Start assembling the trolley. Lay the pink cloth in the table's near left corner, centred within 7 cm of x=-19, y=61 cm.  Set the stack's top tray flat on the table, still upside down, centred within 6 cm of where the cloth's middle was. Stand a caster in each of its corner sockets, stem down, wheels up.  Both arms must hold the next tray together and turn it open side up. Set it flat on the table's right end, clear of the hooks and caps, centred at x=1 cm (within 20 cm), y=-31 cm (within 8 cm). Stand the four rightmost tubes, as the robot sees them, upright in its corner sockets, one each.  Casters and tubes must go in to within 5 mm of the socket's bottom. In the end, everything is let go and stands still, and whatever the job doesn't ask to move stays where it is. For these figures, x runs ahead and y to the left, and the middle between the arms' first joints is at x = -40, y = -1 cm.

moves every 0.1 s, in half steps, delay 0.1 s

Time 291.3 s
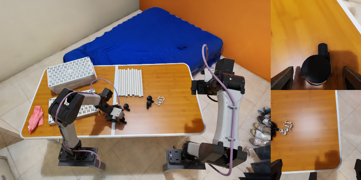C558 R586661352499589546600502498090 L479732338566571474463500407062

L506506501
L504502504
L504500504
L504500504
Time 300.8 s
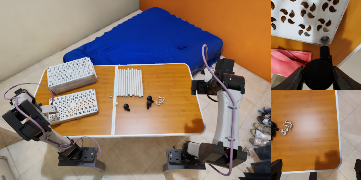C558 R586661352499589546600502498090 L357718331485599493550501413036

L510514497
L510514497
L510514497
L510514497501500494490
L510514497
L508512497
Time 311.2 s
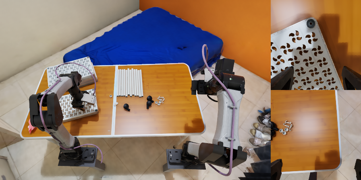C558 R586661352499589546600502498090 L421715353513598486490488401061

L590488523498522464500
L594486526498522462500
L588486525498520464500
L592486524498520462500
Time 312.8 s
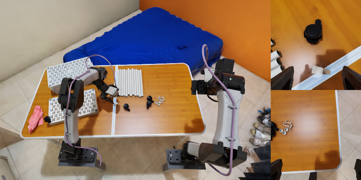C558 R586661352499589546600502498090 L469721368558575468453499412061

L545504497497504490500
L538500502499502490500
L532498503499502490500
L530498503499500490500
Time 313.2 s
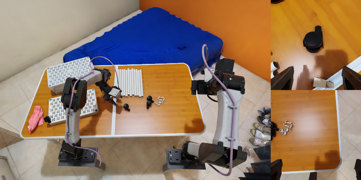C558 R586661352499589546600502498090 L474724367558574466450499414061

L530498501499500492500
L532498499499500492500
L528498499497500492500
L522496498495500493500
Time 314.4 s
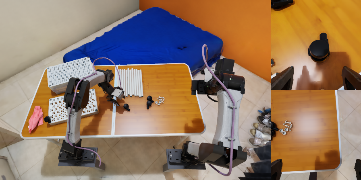C558 R586661352499589546600502498090 L478725367561571465449501414061

hold
hold
hold
hold
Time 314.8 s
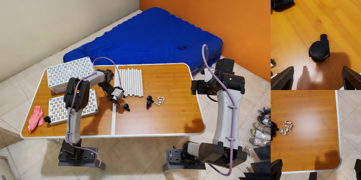C558 R586661352499589546600502498090 L479724367561571465449501414061

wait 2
L506510499
L515518495504500498500
L523528490
L529536487
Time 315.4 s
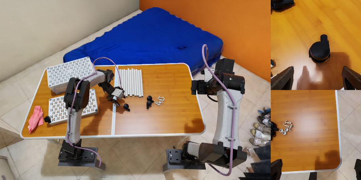C558 R586661352499589546600502498090 L479725366561571465449501414061

L525528493
L522524496
L517526496
L515528491
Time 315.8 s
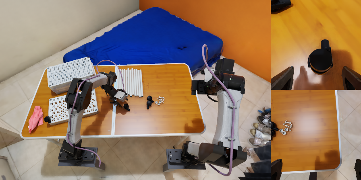C558 R586661352499589546600502498090 L483728365561571465449502414061

L515524493
L513520493500498500500
L511520491
L509522487498500500500
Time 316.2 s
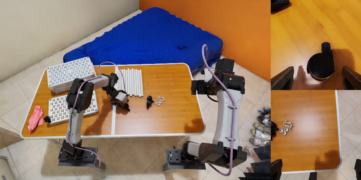C558 R586661352499589546600502498090 L485730364561571466449502414061

L510524485
L507518491
L505516492
L502512496
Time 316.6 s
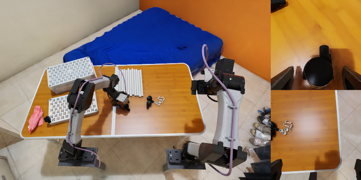C558 R586661352499589546600502498090 L486732362561571465449501414061

L502512496
L503512494
L503512494
L502510496
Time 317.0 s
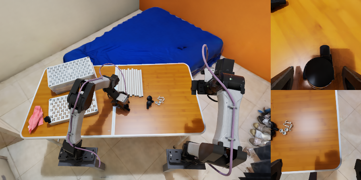C558 R586661352499589546600502498090 L486733362561571465449501414061

L502506498
hold
hold
hold
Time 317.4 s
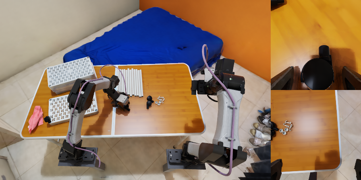C558 R586661352499589546600502498090 L486734361561571465449501414061

hold
L500498500498500500460
L500498500498500500460
L500498500498500502460
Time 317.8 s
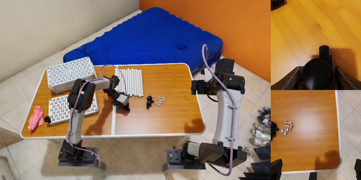C558 R586661352499589546600502498090 L486734361561571465449502414040

L500498500500500502464
L498498500500500502464
L498498500500500502464
hold
hold
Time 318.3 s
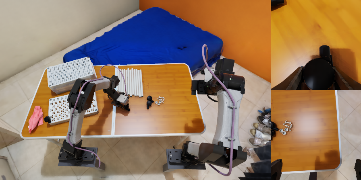C558 R586661352499589546600502498090 L486734361561571465449501414036

hold
L500498504
L500498504
L500498504
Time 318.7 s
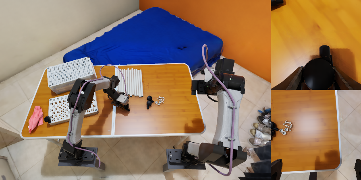C558 R586661352499589546600502498090 L486734361561571464449500414036

hold
hold
L484458498497498510490
L470414495494496517490
L455414507498490522490
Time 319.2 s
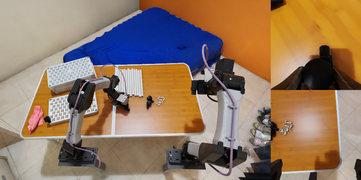C558 R586661352499589546600502498090 L486732361560571463449498414036

L446424519506488525490
L437450528509484525490
L430470531509484529490
L422476538509480531490
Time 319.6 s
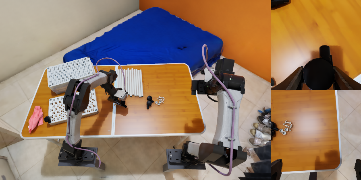C558 R586661352499589546600502498090 L480724363553578467454493412036

L415472546512478535490
L421468542513480531490
L417466542515480532490
L413466541515478534490
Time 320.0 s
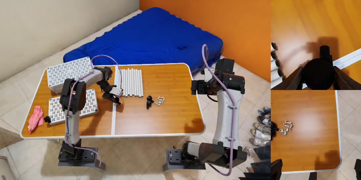C558 R586661352499589546600502498090 L469723369543586473464489407036

L422468538513480531490
L417466542513478533490
L413464543514478536490
L420468538513480533490
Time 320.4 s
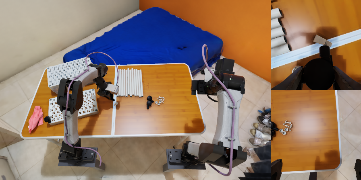C558 R586661352499589546600502498090 L458721375531593480475488404036

L414468539513478533490
L409468541512478535490
L416472538511480533490
L412476537510478535490
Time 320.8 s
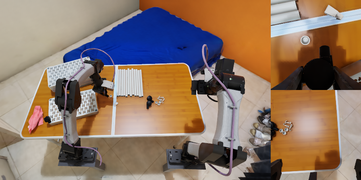C558 R586661352499589546600502498090 L448719380520597487485489402036

L408482535508476537490
L416488532506478535490
L416494536506478535490
L420498536507480533490
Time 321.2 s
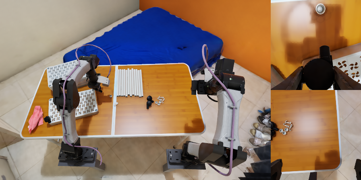C558 R586661352499589546600502498090 L436714387504600495498495400036

L426498535507482529490
L434498531507484525490
L445508523506488519490
L456516518503490514490
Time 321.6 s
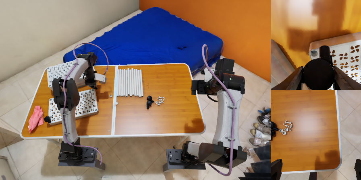C558 R586661352499589546600502498090 L427713392493600498507498400036

L464524514503492512490
L470524515503492510490
L472522517505494509490
L474522517505494509490
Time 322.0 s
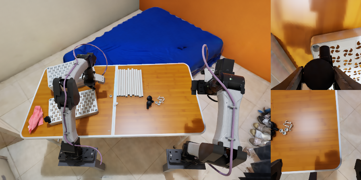C558 R586661352499589546600502498090 L424715393488599497510498400036

L472524517503494506490
L473526513503494506490
L477520512503494506490
L481514512503496506490
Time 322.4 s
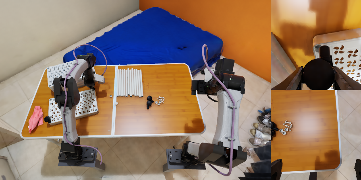C558 R586661352499589546600502498090 L422717394488599497511499401036

L483512508504496504490
L485512509
L485510509
L485510507
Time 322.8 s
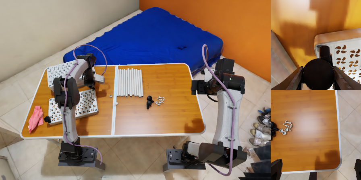C558 R586661352499589546600502498090 L422718395487599498512499401036

L485510505
L490508503
L496504502
hold
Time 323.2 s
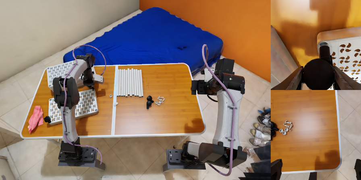C558 R586661352499589546600502498090 L420719395486599499513501401036

hold
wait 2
L496504496
L492506495500502496490
L490506495
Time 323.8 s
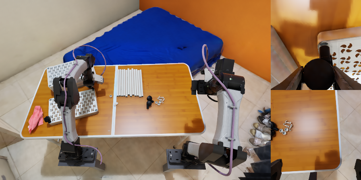C558 R586661352499589546600502498090 L420720395485599498513500401036

L492500501
L495496506
L496496504
L496496502
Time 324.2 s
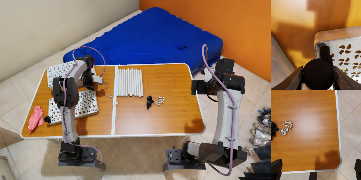C558 R586661352499589546600502498090 L419721394486599497514499401036

L496496502
L496496502
L496496502
L496496502
L496496504
L496496502
L498500504
L497502506
L497504506
L497506506
L498510504
L496512504
L494514501
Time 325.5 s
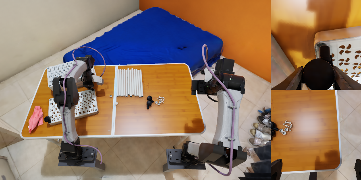C558 R586661352499589546600502498090 L419721394486599498514500401036

L494516501
L492518501
L490520501
L490520501
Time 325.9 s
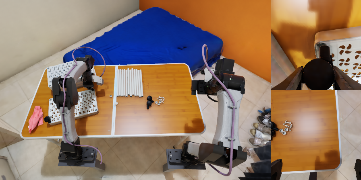C558 R586661352499589546600502498090 L419721394486599499514501401036

L490520501
L490520501
L492520501
L492520501
L492520501
L492518501
L492520501
L496508500
L498496500
L498494498
L496492500
L497492506
L497492510
L497494510
